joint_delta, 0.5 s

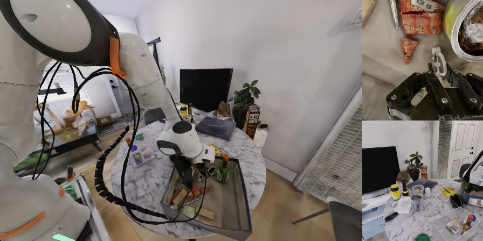R joints -27 35 7 -131 47 188 -42, 492 -262 40, 26 -15 -95, 47 88 -1, 28. Camera 156 -430 567, 66 59 -47, 63 -77 -8

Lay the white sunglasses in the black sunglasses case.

R569387434420507461532472
